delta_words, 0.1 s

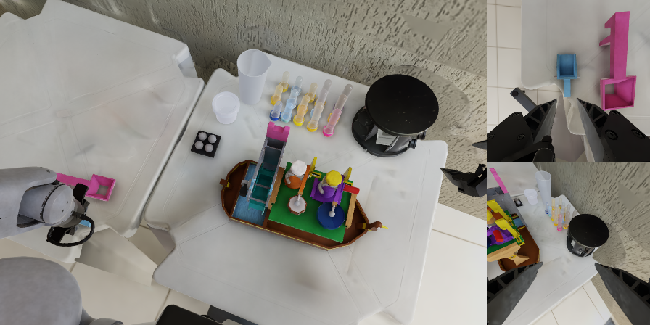R 431 609 269, -25 79 57, 81 -16 57, 82. L -405 838 196, -14 99 5, 31 0 95, 32. Camera 897, 0 92 39, 100 0 0

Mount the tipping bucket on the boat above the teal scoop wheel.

R right 0 tipaway 0 open 1 L right 1 down 14 tipaway 2 ccw 1 tipleft 6 open 1
